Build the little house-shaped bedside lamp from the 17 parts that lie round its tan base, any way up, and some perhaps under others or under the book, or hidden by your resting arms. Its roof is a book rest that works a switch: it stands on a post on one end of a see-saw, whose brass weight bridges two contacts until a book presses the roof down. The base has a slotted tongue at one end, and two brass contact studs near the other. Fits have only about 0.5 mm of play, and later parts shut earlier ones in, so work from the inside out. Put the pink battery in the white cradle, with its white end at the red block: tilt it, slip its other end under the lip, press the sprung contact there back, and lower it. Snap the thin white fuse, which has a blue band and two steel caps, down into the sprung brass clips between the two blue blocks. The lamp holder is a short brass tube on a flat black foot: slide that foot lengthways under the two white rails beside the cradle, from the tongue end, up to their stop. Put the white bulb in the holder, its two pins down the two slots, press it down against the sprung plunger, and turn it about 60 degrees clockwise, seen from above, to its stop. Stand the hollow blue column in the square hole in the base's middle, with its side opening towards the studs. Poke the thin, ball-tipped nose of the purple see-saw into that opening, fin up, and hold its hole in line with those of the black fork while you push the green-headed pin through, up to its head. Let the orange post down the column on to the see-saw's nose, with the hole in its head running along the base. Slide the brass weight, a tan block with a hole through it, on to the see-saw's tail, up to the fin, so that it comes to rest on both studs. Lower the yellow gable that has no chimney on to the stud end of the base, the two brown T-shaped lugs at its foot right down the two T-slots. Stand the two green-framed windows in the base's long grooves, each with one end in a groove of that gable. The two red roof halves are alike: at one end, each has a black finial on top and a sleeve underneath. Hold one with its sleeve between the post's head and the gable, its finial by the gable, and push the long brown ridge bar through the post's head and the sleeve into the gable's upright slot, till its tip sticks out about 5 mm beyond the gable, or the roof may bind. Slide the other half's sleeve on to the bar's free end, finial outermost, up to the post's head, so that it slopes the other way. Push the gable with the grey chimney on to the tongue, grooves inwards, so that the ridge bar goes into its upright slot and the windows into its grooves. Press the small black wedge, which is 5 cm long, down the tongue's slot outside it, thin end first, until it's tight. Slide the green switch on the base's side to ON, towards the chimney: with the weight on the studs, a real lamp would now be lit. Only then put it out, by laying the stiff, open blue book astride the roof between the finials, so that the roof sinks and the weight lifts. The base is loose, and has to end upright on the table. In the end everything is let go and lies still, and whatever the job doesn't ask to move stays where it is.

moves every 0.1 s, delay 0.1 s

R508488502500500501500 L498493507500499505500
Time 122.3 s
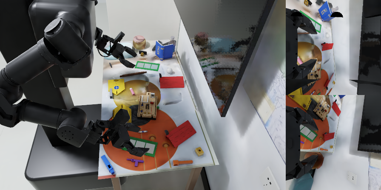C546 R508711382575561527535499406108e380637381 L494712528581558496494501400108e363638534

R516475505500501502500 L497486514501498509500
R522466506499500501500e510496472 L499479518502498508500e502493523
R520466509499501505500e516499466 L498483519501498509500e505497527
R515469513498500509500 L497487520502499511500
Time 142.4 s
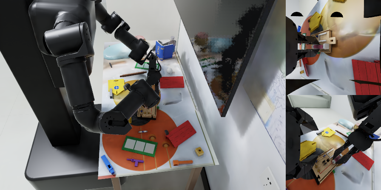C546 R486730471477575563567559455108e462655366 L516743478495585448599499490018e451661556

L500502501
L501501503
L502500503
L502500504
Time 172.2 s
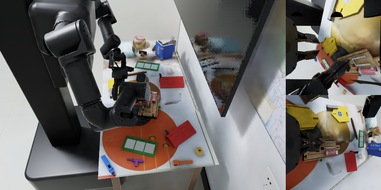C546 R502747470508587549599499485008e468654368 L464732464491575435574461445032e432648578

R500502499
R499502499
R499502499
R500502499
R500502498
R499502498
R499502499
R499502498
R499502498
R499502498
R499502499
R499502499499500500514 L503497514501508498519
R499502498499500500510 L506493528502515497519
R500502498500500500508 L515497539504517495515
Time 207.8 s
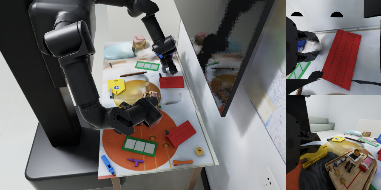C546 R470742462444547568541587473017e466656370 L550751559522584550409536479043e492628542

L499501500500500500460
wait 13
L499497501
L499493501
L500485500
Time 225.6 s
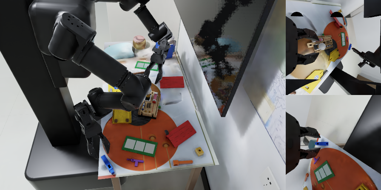C546 R453742380528587460582500557047e495643389 L513727497471573438409500542056e481628564

R507505500
R505503499
R503501500
hold
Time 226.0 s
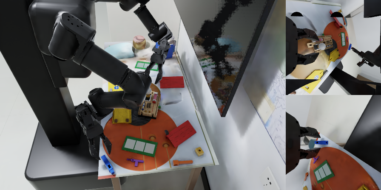C546 R454743380529587460582500558047e495643392 L513727497471573438409500542056e481628564

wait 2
R504505495
R506510490499501499500
R506512488
R503512491
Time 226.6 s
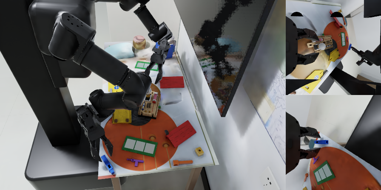C546 R456746378529586459582499557047e495643391 L513727497471573438409500542056e481628564

R501511493
R501509494
R501507495
R500506496
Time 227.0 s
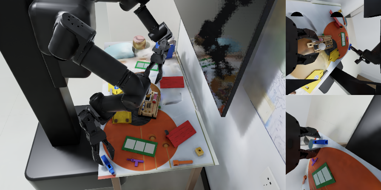C546 R458750376529586459582499557047e494643391 L513727497471573438409500542056e481628564

R499503497e496502493
R499503497e496502492
R499504497
R499504498
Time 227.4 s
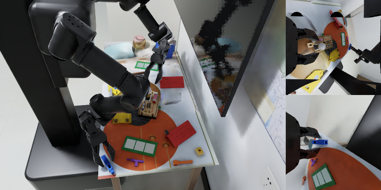C546 R459752375529586459582499557047e494644389 L513727497471573438409500541056e481628564

R499504497
R499503498
R498501498
R498500499500500501460
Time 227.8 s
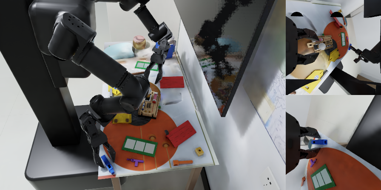C546 R459753374529586459582499557047e493644389 L513727497471573438409500541056e481628564

R498500499500500501460
R499500500500500500462
R500500500500500500479
R499500500500500500479
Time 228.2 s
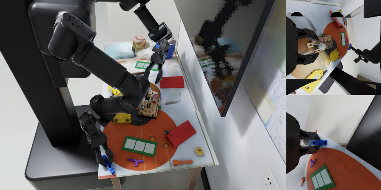C546 R459753374529586459582500557022e493644389 L513727497471573438409500541056e481628564

R499500500500500500479
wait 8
R499496500
R499492500
R500486499
R502481499
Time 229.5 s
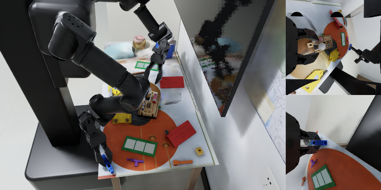C546 R458751374529586459582500557022e494643388 L513727497471573438409500541056e481628564

R502477500
R502476500
R516470507503501501490
R529465514505502501490
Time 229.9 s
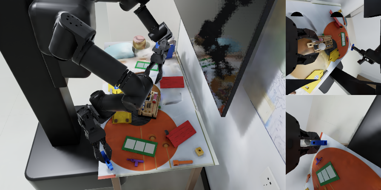C546 R458741374528587459582501557022e497637385 L513727497471573438409500541056e481628564

R540466525510504500490e526445487
R539470532513505501490e521439483
R535476532513505500490
R530482530513505500490
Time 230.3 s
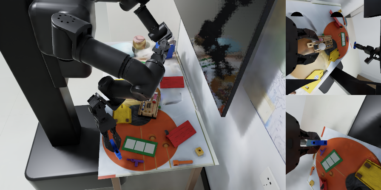C546 R470730384523592469585496552022e505618379 L513727497471573438409500541056e481628564

R526485527512505501490
R526485526512505501490
R525486527512505501490
R523488524511505500490
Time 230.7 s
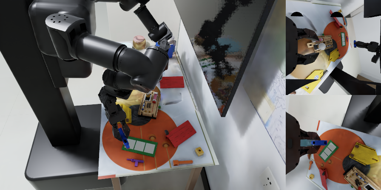C546 R479724396518597485589491545022e505601372 L513727497471573438409500541056e481628564

R522490526511505500490
R521490528512505502490
R520491524511504501490
R521492523511505500490e484488478
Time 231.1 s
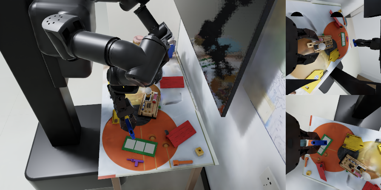C546 R487721407514599500592487537022e502590365 L513727497471573438409500541056e481628564

R521493527513506502490e482494476
R519494524511505501490
R520494523511505500490
R519495529513505502490
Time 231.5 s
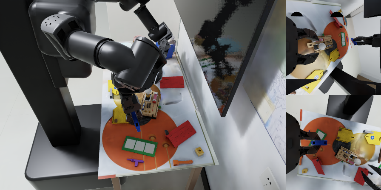C546 R493718417512598515595484528022e497587358 L513727497471573438409500541056e481628564

R518496523510505501490
R518496524511505501490e488511486
R517497530514505502490e488515485
R515498523510505501490
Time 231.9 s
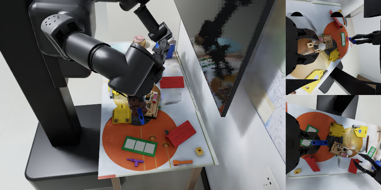C546 R500717430510594534597483517022e493590353 L513727497471573438409500541056e481628564

R513499523510505502490
R515498531514505503490
R513499522510504502490
R512501522510504501490
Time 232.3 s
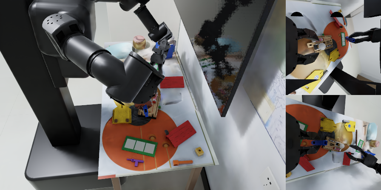C546 R505716439510588546598485509022e492595352 L513727497471573438409500541056e481628564

R513501530514506502490e499522500
R510502522510504502490e498519499
R509503522510504503490
R512503530514506503490
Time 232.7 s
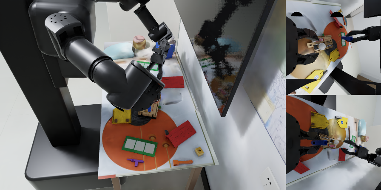C546 R510717449511580558599487500022e492601352 L513727497471573438409500541056e481628564

R508504522510504502490
R506507522510504502490
R509507530514505503490
R505508521510504502490
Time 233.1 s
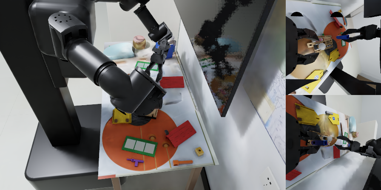C546 R514718460513569571599491491022e494610356 L513727497471573438409500541056e481628564

R502512520509504502490
R502513526512504502490
R500514523510504503490e495534513
R496516513506503502490e492527508
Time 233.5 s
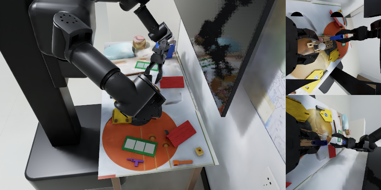C546 R516722470515558580599496484022e494621362 L513727497471573438409500541056e481628564

R494514509505502501490
R492513506503501501490
R494510505502500500490
R496507505502500500490
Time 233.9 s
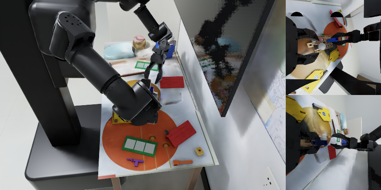C546 R513728473517554583598499481022e492629365 L513727497471573438409500541056e481628564

R497506504502500500490
R497505504502500500490
R497505504
R497504504502500500490
